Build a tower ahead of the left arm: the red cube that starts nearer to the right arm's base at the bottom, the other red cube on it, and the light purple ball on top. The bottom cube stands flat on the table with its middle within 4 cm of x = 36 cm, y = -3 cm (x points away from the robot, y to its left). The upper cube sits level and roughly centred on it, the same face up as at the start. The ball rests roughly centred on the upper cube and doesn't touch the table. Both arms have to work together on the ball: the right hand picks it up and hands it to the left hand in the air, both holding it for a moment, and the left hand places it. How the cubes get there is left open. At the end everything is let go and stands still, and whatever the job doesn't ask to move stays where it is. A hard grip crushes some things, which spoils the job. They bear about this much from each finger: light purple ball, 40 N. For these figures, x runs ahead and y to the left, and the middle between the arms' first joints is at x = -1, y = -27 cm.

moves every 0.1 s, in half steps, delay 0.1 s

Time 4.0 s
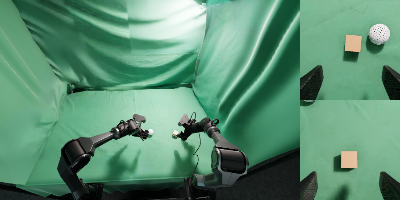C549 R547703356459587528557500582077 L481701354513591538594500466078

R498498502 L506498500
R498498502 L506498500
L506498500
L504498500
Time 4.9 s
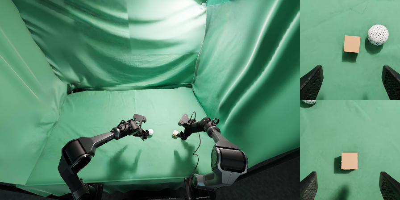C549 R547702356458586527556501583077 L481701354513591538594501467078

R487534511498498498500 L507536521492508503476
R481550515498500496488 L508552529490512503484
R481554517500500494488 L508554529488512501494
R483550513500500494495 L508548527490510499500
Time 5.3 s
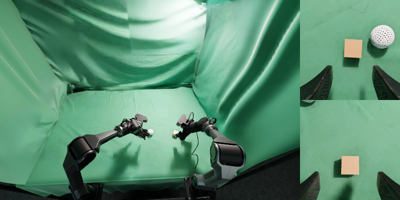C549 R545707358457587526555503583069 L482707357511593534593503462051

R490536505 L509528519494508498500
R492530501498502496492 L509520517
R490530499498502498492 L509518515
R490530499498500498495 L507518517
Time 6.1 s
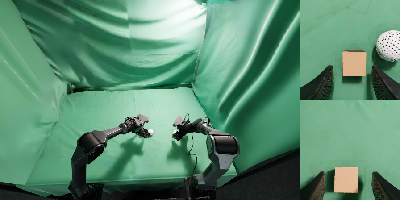C549 R542716361459587526555502583058 L483716361512595530591502458050

R494522498 L505512512
R496518496 L503508508
R498514494 L504504506
R501510492 L504500506
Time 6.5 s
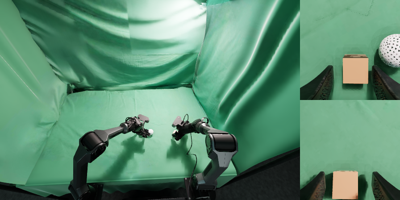C549 R541718362459587526555502583058 L483718362511595529591502458050

R501508492 L504498504
R501508490 L504498504
R501508490
R501506492
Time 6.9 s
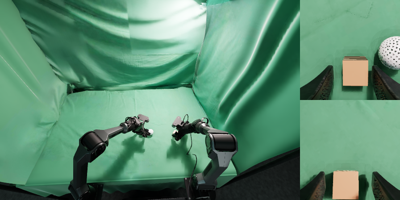C549 R541718361459587526555502583058 L484718363513595529591500458050

R498502498
R500500500
hold
hold
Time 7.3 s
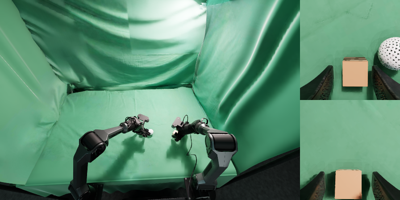C549 R541719361459588525555502583058 L484718363513595529591500458050

hold
R500500500500500498495 L500500498500502502495
R500500500500500498495 L500500500500502502495
R500500500500500500492 L500500498500500500492
R500500498500500500492 L498500498500500500492
R500500498500500500492 L498502498500500502492
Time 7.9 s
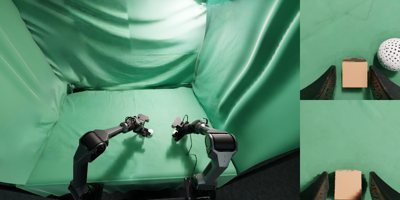C549 R541719361460588525556501583049 L484718363513595529591500458041

R500500500500500500492 L498500498500500502492
R500498500500500500492 L498500498500500500492
R500498500502500500492 L498502498500500502492
R500498502502500500492 L498500498500500502492
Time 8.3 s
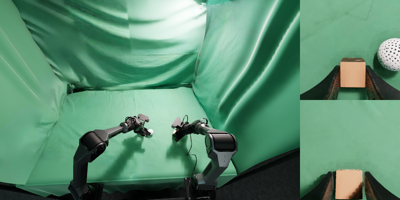C549 R541719360460588525556502583037 L484718363513595529591500458030

R502498502500500500492 L498500498500500500492
R500498502500500500492 L498500498500500500495
R500498502502500500492 L498502498500500500495
R500498502502500500495 L498502498500500500506
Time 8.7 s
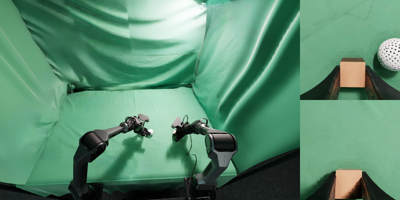C549 R541719360460588525556502583029 L484718363513595529591500458029

R500498502500500500495
R498470502500500500506 L496472498
R494440502 L494442496
R466414500 L467414492
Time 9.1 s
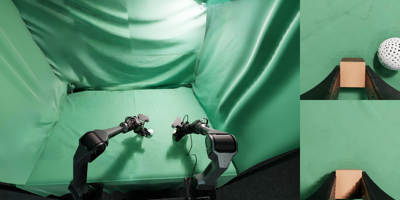C549 R541716361461588526556500583029 L483716363513595529591501458029

R436402497 L447394490
R416428494 L431418489
R412458494498498502500 L421452484
R412480496 L417480482
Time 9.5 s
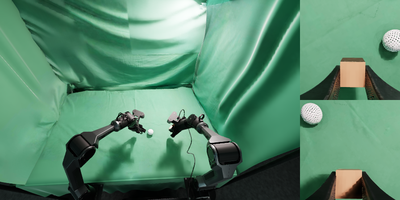C549 R531704361460588526555501583029 L475703361513594530591501458029

R440490500 L445488488
R441492506 L448488492
R433496509 L444488492
R417498510 L431490489
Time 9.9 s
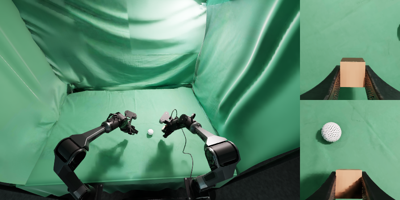C549 R519702359459588524554502584029 L463702358512595528591501458029

R441500510 L450490494
R439500510502502500500 L452490495
R431500509 L446490494
R415500508 L434490491
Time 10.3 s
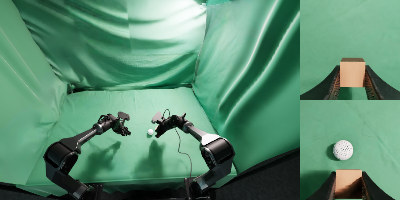C549 R508701359459588524554502584029 L453701356512595528591501458029

R439500508502500500500 L452490495
R437500510 L454490495
R429500511 L448490494
R415498510 L436490491
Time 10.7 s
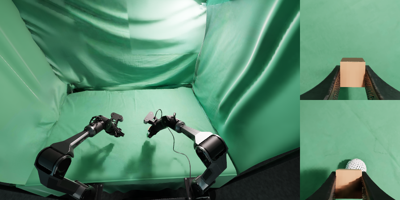C549 R497701358459588524553502585029 L444701353513595528591500458029

R437500508 L454490495
R437500508502502502500 L456492495
R427500509 L450492494
R413498510504500502500 L438492492
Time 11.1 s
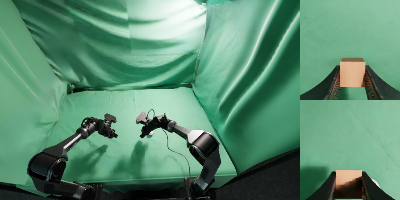C549 R485701358459588524553502585029 L435700351513595528591500458029

R435498507 L456492495
R435500505 L458492495
R427500505 L452492495
R416502504 L442492492
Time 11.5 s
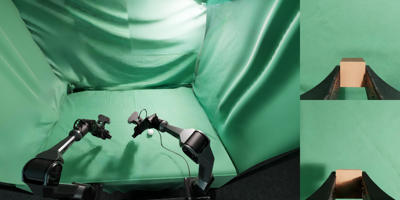C549 R474701359458587525553501585029 L426700350514595528591500458029

R438504500 L458492493
R440504498 L461492491
R430504499500498498500 L455494489
R418502502 L447494486
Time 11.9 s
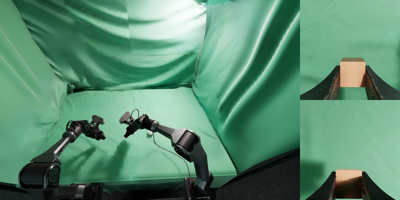C549 R462701359458587525553500585029 L418699348514595529591500458029

R438502500 L463494489
R440506500 L465494489
R432508501 L461494489
R420510502500500500500 L451494488
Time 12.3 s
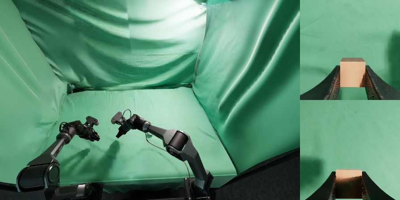C549 R450701359458587525552500585029 L410699347514595529591499458029

R442510500 L465494491
R446524504 L469494492
R443540510 L466492494
R439548514 L461492491
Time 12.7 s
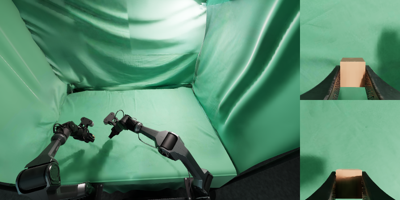C549 R439703359457587525551501586029 L404699345514595528591499458029

R457538509 L470492496
R473538506 L480490499
R483536507 L486490501
R485538509 L486490503
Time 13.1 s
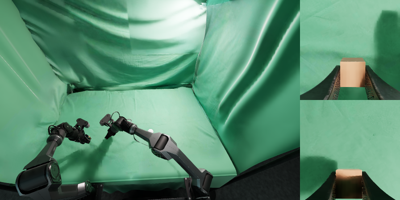C549 R432711361458587525552501586029 L398700343514595528591499458029

R487534509 L486488505
R485526509 L488488505
R485518509 L491488507
R485512511 L491490507
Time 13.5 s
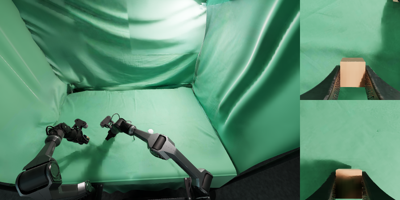C549 R432717361460588524552501586029 L396700342514595528591499458029

R485512509 L491490507
R485514509 L491490507
R487514509 L493490508
R487508507 L495490508
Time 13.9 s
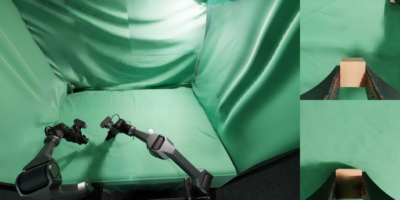C549 R431719362459588524552501586029 L395699342514595528591499458029

R492506505 L497490508
R494504506 L497492508
R494506504 L497492508
R494506504 L498494506
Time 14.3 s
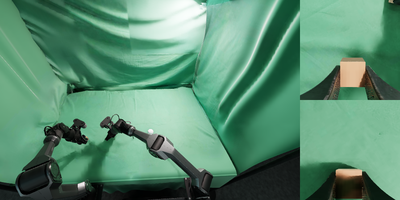C549 R430719362459588524552501586029 L395699342515595529591499458029

R494506504 L500496504
R496504504
R498504502
R500506500
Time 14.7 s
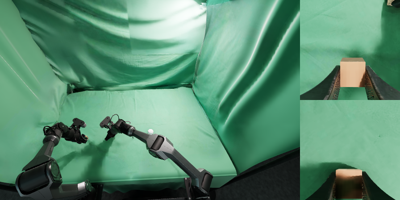C549 R429719363458587525552500585029 L395698343515594530591499458029

R500504500
R500504500
R502504498
R502504498
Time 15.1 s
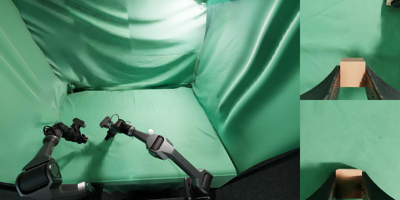C549 R429719363458587526552500585029 L395698343515594530591499458029

R502504498
R502504498
R502504498
R502504498
hold
R502504498
R502504498
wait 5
R502502498500498498527
R502502500500498498527
R500496502500498500515
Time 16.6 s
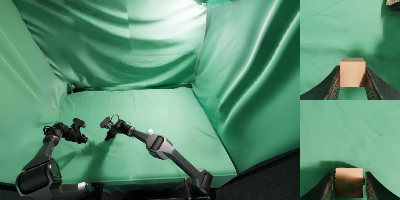C549 R430721363459588525552500586047 L395698343515594530591499458029

R496486504
R496482504
R496482504
R496484504
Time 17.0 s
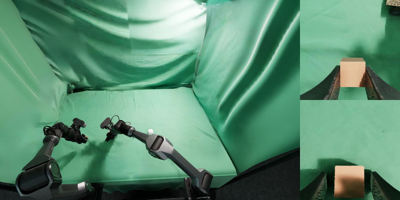C549 R430722362460588524551500586055 L395698343515594530591499458029

R496472502 L506502502
R500464498 L512502505
R513450491 L518506507
R523438486 L524508508
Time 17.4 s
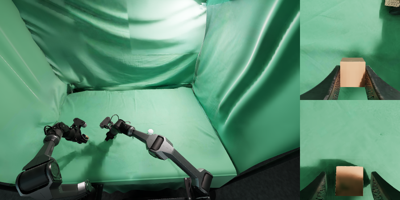C549 R430719362459588525551499586055 L396698343516594529590498457029

R547442483 L523508510500502502500
R563452484 L524510508
R567460489 L520512505
R574472497 L522514506498502502500
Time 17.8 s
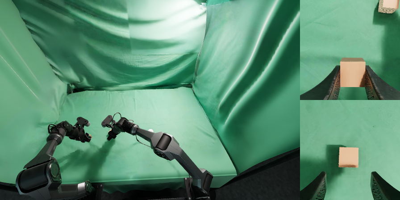C549 R437710359460588524550499587055 L400698345517594530590498456029

R580484502 L524516506
R582492504500502502500 L526516506498504502500
R584494504500502502506 L526514506
R584494504500502502506 L526514506500504504500
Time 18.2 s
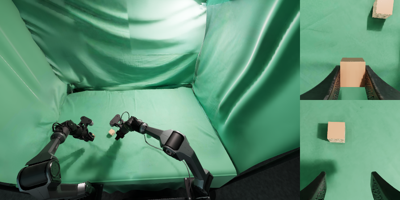C549 R451707357460589523550500587056 L405700347517594529589497455029

R582494502 L524514506
R584494502 L526516506500504504500
R586494502 L526516506
R584494502 L526516506500504502500
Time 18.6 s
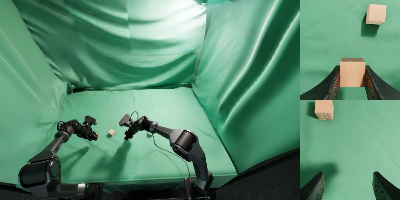C549 R465705357460589523550500587060 L409701349517594529588498453029

R584494502502502502507 L526516506
R586494502502502500507 L526516506498504502500
R586496502 L526514506
R588498502502502502505 L524512508500504504500
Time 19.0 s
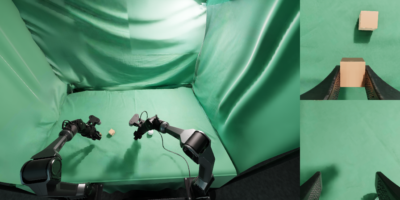C549 R479704356460589523550500587067 L414702350518594527587497451029

R586498500 L523510512
R582498500 L521508514
R558498502500502500500 L515504513504502502500
R548500501 L511502513
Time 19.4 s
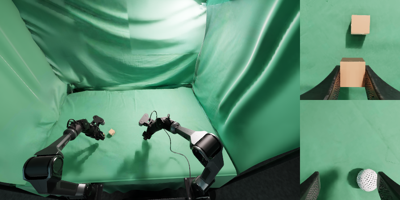C549 R494702356459588523550500587071 L419705351518595526586497450029

R544502497 L511502513
R545506493 L511502511
R541506491 L509502511
R535506492 L505500510504502502500
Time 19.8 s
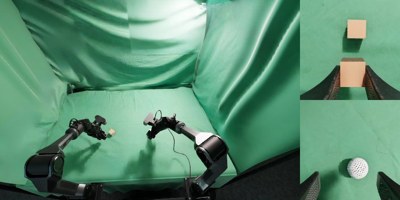C549 R499702357459588524550500587071 L421705352519595526586497449029

R529506492 L503500510
R525506492 L503500508
R525506492 L503500508
R525506492 L505500508
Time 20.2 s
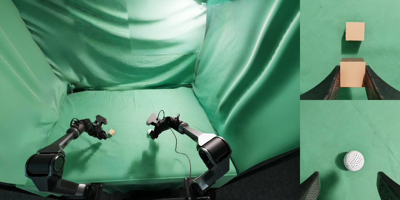C549 R503702357459588524549500587071 L422705352519595526586497449029

R525506492 L503500508
R517508493 L501500508
R511508493 L499498508
R509508493 L497498508
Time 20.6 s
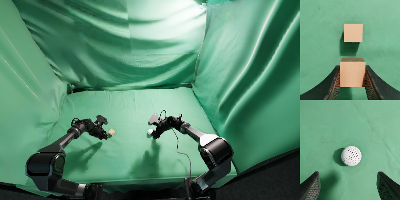C549 R505701357459588524549500587071 L423706352519595526586497449029

R509508493 L497498508
R507508492 L498500506
R507508492 L500500504
R506506494 L500500502
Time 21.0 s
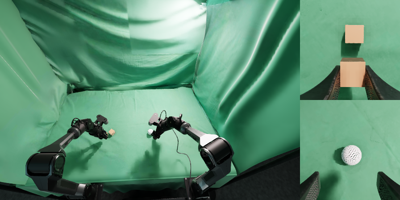C549 R505702356459588523550500587071 L422705353518595527586498449029

R504502496
hold
hold
hold
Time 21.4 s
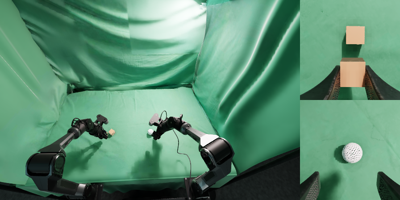C549 R506702356459588523550501586071 L422705353518594528586499448029

hold
R494512506 L517504519
R485524511 L533506540498502500500
R477540518 L542508555
R472550526 L542506559
R476536524 L527504538
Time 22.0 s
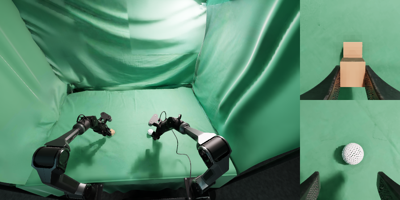C549 R505706356459589521551502586071 L427707360518595527585498448029

R474532526 L513506517
R472528528 L502510504
R472528528 L500510502
R478520523 L500508502
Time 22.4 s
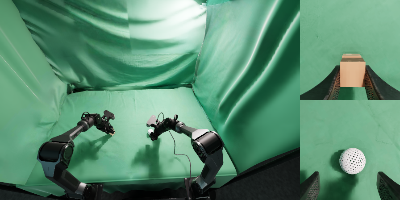C549 R502712359459589521551503586071 L430708363518595526585498448029

R480516521506500500495 L500506500
R483514519506500500495 L498506498
R483514519 L498508498
R483514519 L498508496
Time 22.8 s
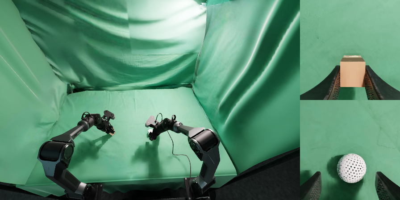C549 R500715360459589521551503586067 L430708364518595527585499448029

R483514519 L498510496
R483514519 L498510494
R483514517 L498510494
R485508515 L498508494
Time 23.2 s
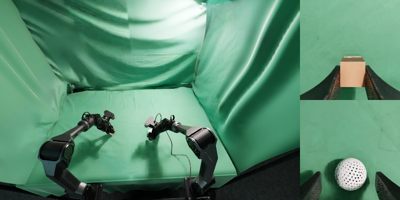C549 R499718361459589521551503586067 L430709364518594528585499448029

R489504513 L498506494
R489500513 L498506494
R491500511 L498506494
R491500511 L498506496
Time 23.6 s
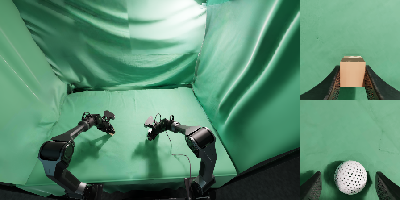C549 R498719361459589522551503586067 L430709364518595527585499448029

R491502511 L498504498
R493502510
R496500506
hold
